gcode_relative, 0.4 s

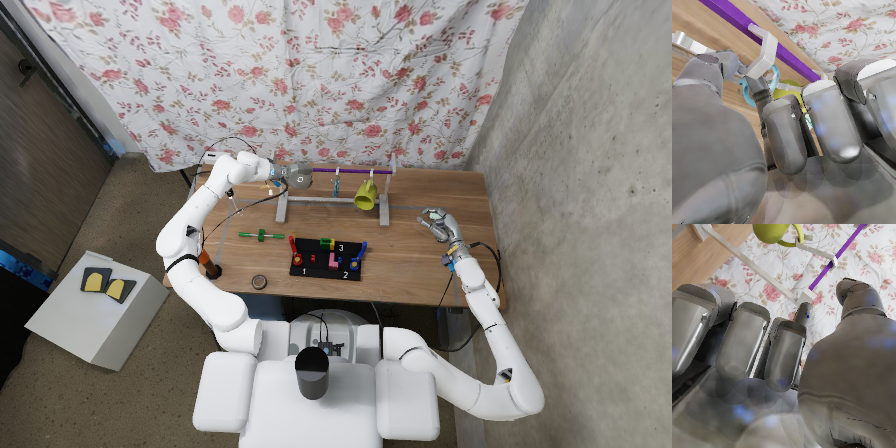R 488 -316 348, 42 86 -29, -82 49 30, 28, tips -62 -142 236, -58 -179 236, -29 -143 139, -8 -144 135, 11 -149 126. L 652 125 338, 81 2 -58, 2 -100 1, 7, tips -59 158 217, -59 175 218, -33 154 124, -12 156 120, 8 162 113. Camera -193 -43 1420, 51 2 -86, 5 -100 0

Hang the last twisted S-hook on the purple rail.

T1 G91 G1 X0.0 Y0.0 Z0.0 A0.0 B0.0 C0.0 S30.0
T2 G91 G1 X11.6 Y-0.2 Z1.4 A0.0 B0.0 C0.0 S0.0
